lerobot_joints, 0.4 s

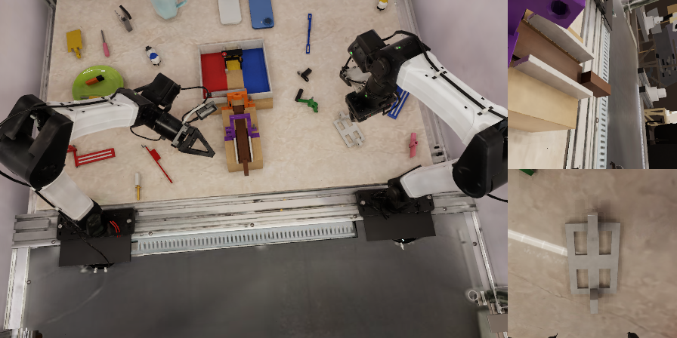R joints 23 80 63 -72 0 1, 212 -309 115, 0 0 -100, 37 -93 0, 41. L joints -38 102 52 -26 69 3, 148 84 93, -51 -78 -35, -43 -12 89, 21. Camera -143 -11 912, 28 -2 -96, -8 -100 0
{"right_j1.pos": 23.3, "right_j2.pos": 80.5, "right_j3.pos": 63.1, "right_j4.pos": -72.3, "right_j5.pos": 0.0, "right_j6.pos": 1.4, "right_grip.pos": 43, "left_j1.pos": -38.2, "left_j2.pos": 102.3, "left_j3.pos": 52.3, "left_j4.pos": -26.5, "left_j5.pos": 68.7, "left_j6.pos": 3.2, "left_grip.pos": 22}

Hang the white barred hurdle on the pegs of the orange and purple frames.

{"right_j1.pos": 23.3, "right_j2.pos": 87.8, "right_j3.pos": 62.5, "right_j4.pos": -63.3, "right_j5.pos": 0.3, "right_j6.pos": 1.9, "right_grip.pos": 44, "left_j1.pos": -38.2, "left_j2.pos": 102.3, "left_j3.pos": 52.3, "left_j4.pos": -26.5, "left_j5.pos": 68.7, "left_j6.pos": 3.2, "left_grip.pos": 22}
